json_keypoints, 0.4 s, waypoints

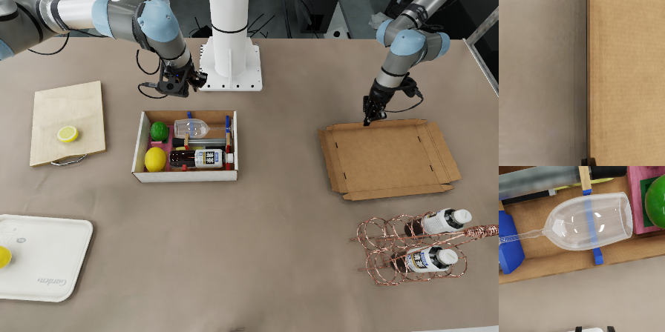R 249 -132 157, -29 6 -95, -21 -98 0, 26. L 329 511 45, 24 2 -97, 97 7 24, 4. Camera 855 -9 799, -43 7 -90, 6 100 5
{"right": {"points": [284.5, -139.7, 271.7, 254.5, -109.5, 157.1, 244.5, -154.9, 157.2]}, "left": {"points": [300.7, 508.2, 161.8, 340.8, 511.6, 48.1, 317.8, 510.0, 42.4]}}

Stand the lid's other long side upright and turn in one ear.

{"right": {"points": [252.5, 13.2, 224.9, 205.0, 40.4, 115.7, 201.0, -5.6, 115.7]}, "left": {"points": [250.8, 402.9, 163.9, 278.8, 404.0, 46.8, 258.8, 403.4, 43.8]}}
